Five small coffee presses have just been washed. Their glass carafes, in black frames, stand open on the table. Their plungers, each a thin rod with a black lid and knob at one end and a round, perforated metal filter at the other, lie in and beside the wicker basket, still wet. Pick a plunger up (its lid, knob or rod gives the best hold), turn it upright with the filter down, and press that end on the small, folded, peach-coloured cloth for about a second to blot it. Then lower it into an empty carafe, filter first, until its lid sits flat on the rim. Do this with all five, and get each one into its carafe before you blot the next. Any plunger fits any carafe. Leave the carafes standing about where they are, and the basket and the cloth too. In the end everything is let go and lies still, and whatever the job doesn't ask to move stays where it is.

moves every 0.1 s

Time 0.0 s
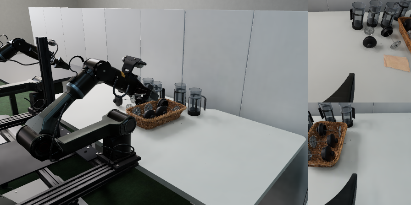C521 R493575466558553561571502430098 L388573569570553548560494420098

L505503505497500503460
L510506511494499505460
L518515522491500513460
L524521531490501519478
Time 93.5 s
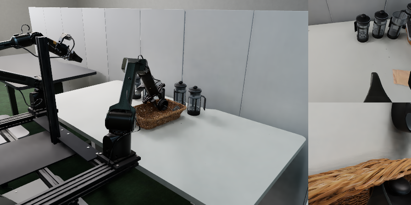C521 R508629584537589526567455559042 L402568584568553551559501419042

R503499501501500500460
R502499501501500500460
R501500500501500500473
R500500500500500500475
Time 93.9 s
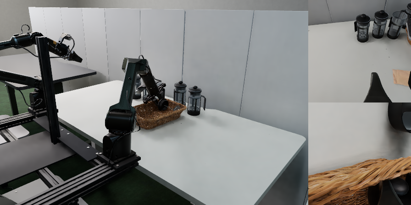C521 R509629584537589527567454558025 L402568584568553551559501419042

R500500499500500500475
R500500499500500500475
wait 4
R500489499
R500477499
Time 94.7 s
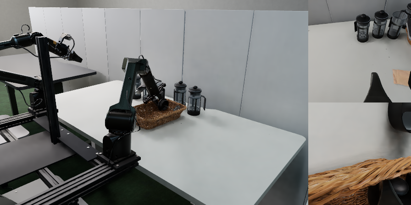C521 R509629584537589527567454559025 L402568584568553551559501419042

R501453499502500500490
R501430501506500500490
R500413504512500499490
R499406505515501499490
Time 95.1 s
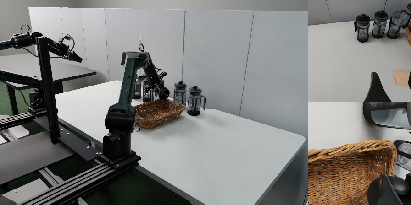C521 R510613584538588530566452557025 L402568584568553551559501419042

R496407510522500499490
R493410516528499500490
R482416528538496503490
R475422537545494505490
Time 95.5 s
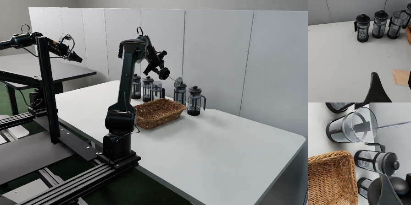C521 R509582589537572558566435538025 L402568584568553551559501419042

R461432537546489509490
R451440533545485513490
R438456521540480518490
R429469511535477522490
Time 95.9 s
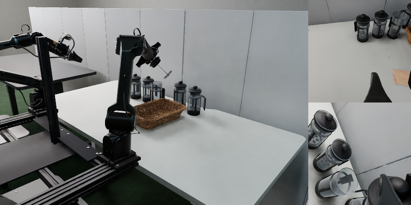C521 R497568598522545587571432518025 L402568584568553551559501419042

R423491496526474526490
R420506486519472529490
R424522475510473530490
R429530469504474530490
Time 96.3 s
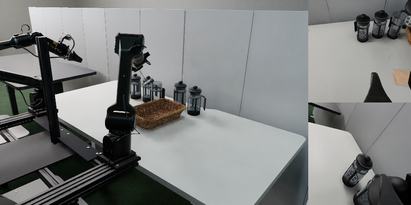C521 R471575593481526595584454529025 L402568584568553551559501419042

R435531461500476531490
R439530455498477531490
R448535457496480528490
R456539460495483526490
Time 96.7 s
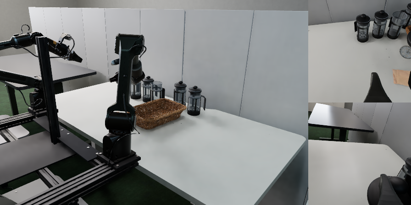C521 R454586580455519587585480548025 L402568584568553551559501419042

R470539472496488519490
R480536481498492513490
R490526491500496507490
R496518496501499504490
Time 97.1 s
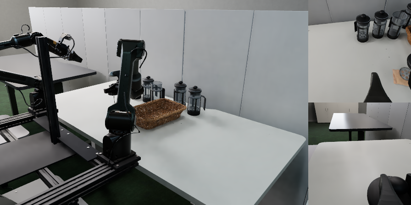C521 R446601571442516580581498559025 L402568584568553551559501419042

R500510500502501502490
R501506502502501502490
R502502503
R501500503
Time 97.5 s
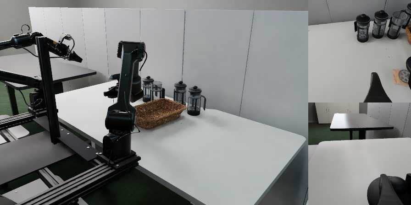C521 R445603571442515580581499559025 L402568584568553551559501419042

R501498503
R501497503
R502497503
R502498503
R501498503
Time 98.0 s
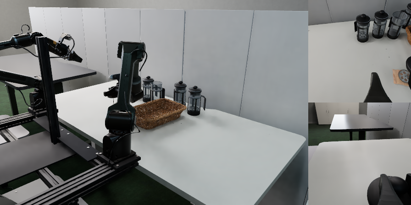C521 R445603571442514580581499559025 L402568584568553551559501419042

R501498503
R501498502
R501498502
R500498502
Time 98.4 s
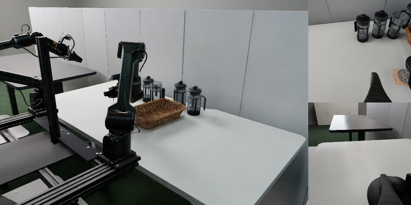C521 R445603571442513580581499558025 L402568584568553551559501419042

hold
hold
hold
hold
R500506500
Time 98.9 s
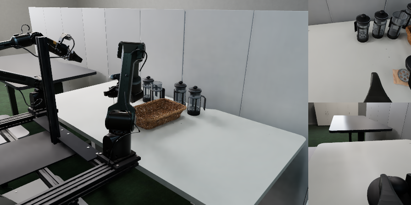C521 R445603571442513581581499558025 L402568584568553551559501419042

R500511500498500500490
R500514500
R500515500
R502514500498501501490
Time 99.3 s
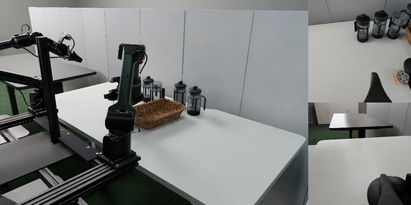C521 R445607571442514580581500559025 L402568584568553551559501419042

R503512499
R504514498496501500490
R504516497495501499490
R503516497495501498490
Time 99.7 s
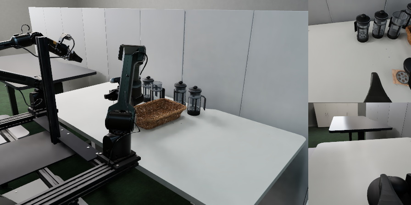C521 R446607572442512581581501558025 L402568584568553551559501419042

R503516497495501498490
R503516497495501498490
R503516497495501498490
R503516497495501498490
R503515497495501498490
R502514497496501498490
R502514497496501498490
R502513498496501498490
R500509499497500498490
R498505500498499498490
R496500500500499498490
R495496500
R495492500501499498490
R497488499502499498490
R499477501502500498490
R501465502502501498490
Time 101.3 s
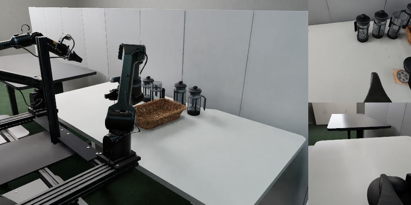C521 R447607572444515581582500557025 L402568584568553551559501419042

R518448511503509496490
R532433520505516495490
R552431525505524495490
R566434527505529495490
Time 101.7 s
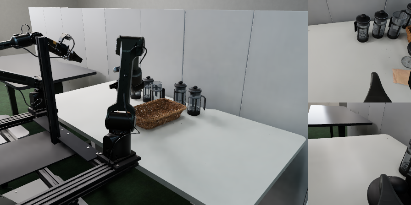C521 R459595578462522590591493540025 L402568584568553551559501419042

R576437520503532497490
R579438513501534498490
R572438501499531502490
R564439493498528505490
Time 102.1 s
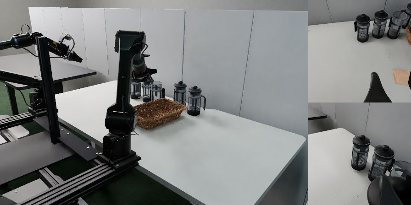C521 R485583580500530595600491503025 L402568584568553551559501419042

R547444488499522508490
R534449486500516508490
R519457489502510507490
R510462493504506504490
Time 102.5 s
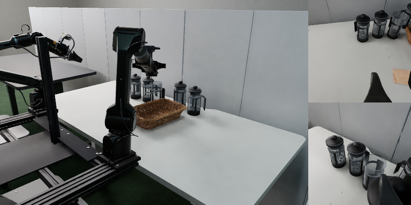C521 R497577576515539591599499485025 L402568584568553551559501419042

R503466497506502502490
R500467500508501500490
R498467502509500499490
R498467503509499498490
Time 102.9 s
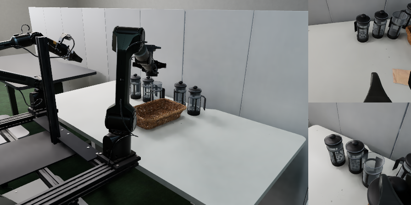C521 R498576575516542590598501482025 L402568584568553551559501419042

R498468503509500499490
R498468503509500499490
R499472503508500498490
R499481503506500499490
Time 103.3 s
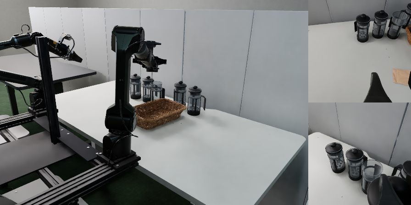C521 R499570575517536592598501482025 L402568584568553551559501419042

R498491502503499499490
R498497501
R498500501
hold
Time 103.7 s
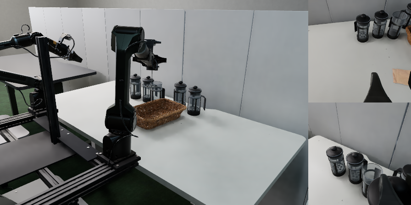C521 R498568575516534593598501482025 L402568584568553551559501419042

hold
hold
hold
R502499512
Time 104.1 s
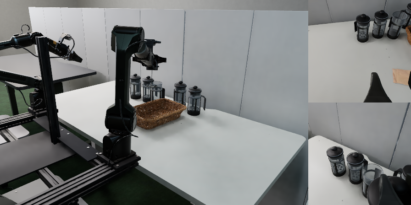C521 R498568575516534593598501483025 L402568584568553551559501419042

R504497524
R508499546
R511505562
R512512567496500501490
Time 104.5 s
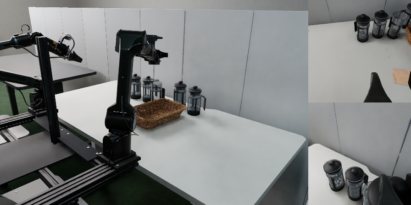C521 R501564589516531594598500483025 L402568584568553551559501419042

R511517565496500501490
R508521553496500501490
R506524542496500501490
R504526529496500501490
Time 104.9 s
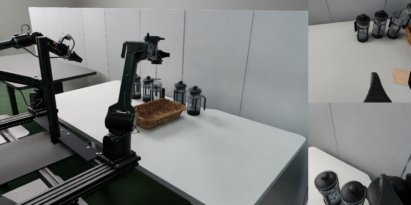C521 R504568610516532593598500483025 L402568584568553551559501419042

R503526521497500501490
R502526515
R502525513
R502525510
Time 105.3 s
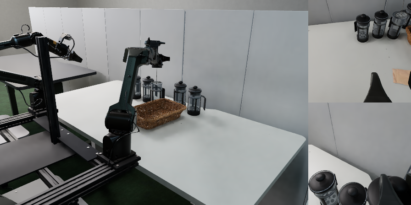C521 R505575616516534593598500483025 L402568584568553551559501419042

R502524507
R501522502501500500490
R501520499503501500490
R501522495506501499490
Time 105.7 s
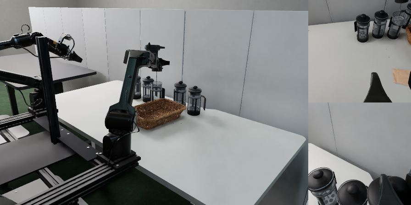C521 R505580617516532593599500483025 L402568584568553551559501419042

R500524493506501499490
R500526490508501499490
R500525489510501499490
R500527488511501498490
